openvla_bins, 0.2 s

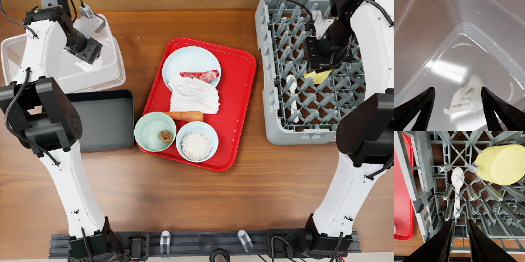R 305 -163 713, -1 32 95, 100 -1 1, 22. L -333 -249 836, -2 -5 100, 86 51 4, 62. Camera 789, 0 -30 -95

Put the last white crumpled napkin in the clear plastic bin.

128 128 128 128 128 128 61 128 121 115 131 127 128 171
